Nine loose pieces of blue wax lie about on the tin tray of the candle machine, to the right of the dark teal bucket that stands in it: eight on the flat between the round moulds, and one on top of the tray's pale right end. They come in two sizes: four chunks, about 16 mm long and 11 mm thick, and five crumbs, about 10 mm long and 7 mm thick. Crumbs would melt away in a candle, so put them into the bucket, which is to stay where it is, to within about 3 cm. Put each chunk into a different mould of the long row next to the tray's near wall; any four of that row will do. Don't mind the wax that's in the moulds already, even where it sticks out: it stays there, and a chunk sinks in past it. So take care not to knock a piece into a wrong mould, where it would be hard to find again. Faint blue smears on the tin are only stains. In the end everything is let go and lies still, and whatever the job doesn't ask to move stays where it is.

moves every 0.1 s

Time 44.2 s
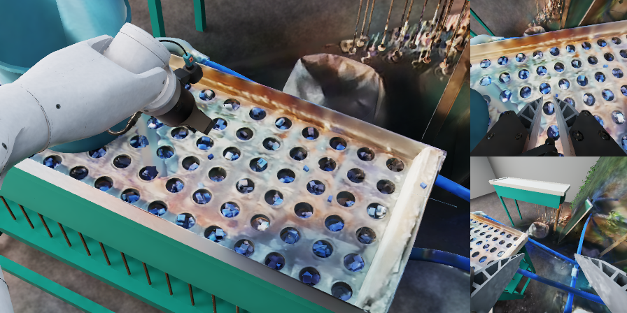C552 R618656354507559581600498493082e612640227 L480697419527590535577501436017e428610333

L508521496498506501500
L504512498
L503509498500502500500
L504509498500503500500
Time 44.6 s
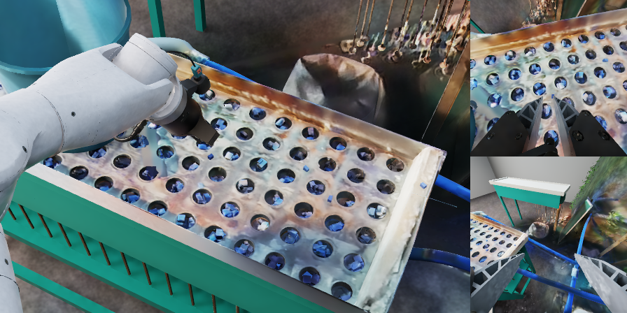C552 R618656354507559581600498493082e612640227 L482702418528590532574501433017e431612334

L504510497499503501500e508501502
L504508498
L503506499500502500500
L503505500500502500500
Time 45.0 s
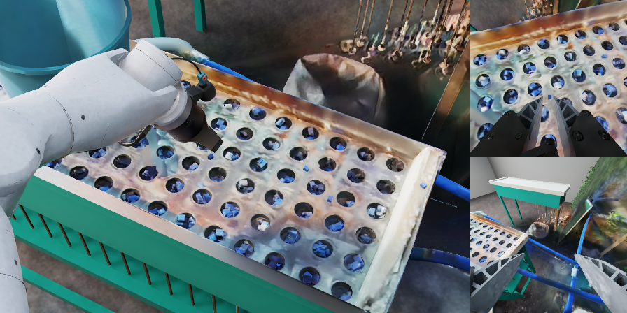C552 R618656354507559581600498493082e612640227 L484704417529591530572500430017e433613334

L502507499500502500500
L503506499500502500500
L501504499
hold
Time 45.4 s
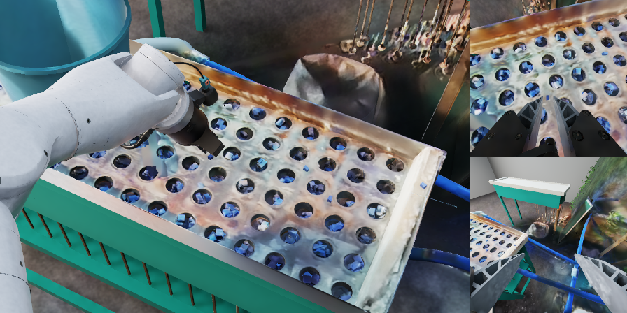C552 R618656354507559581600498493082e612640227 L484707416529591529570500429017e435614335

hold
hold
L500506501
L501512502499501500500
L502515501
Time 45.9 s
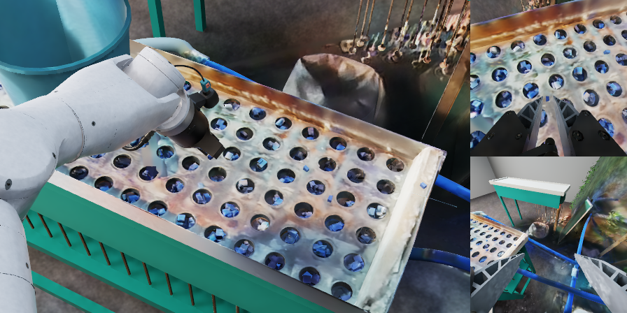C552 R618656354507559581600498493082e612640227 L485709416530591528570499428017e436615335

L502514502
L501511501
L500507501
L500503501500500500483
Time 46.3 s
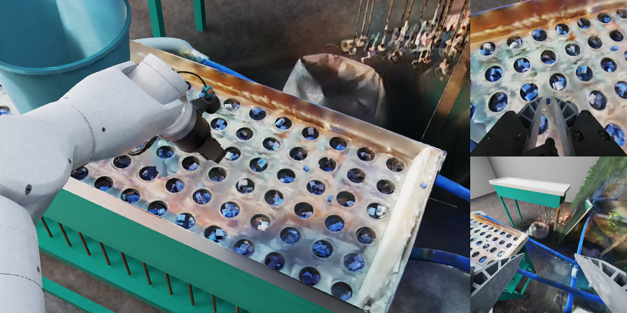C552 R618656354507559581600498493082e612640227 L485713417530591528570500428012e439618336

L500501500500500500483
L500500500500500500493
L500500500500500500495
L500500500500500500495
L500500500500500500495
L498483498
